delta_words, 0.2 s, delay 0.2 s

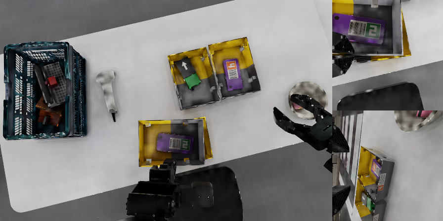R 352 684 99, -45 60 66, -82 1 -57, 58. L 13 729 -88, 20 96 20, 2 20 -98, 3. Camera 853, -1 99 12, 100 1 0

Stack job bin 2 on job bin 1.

R right 0 open 1 L right 22 up 2 near 1 ccw 5 close 3
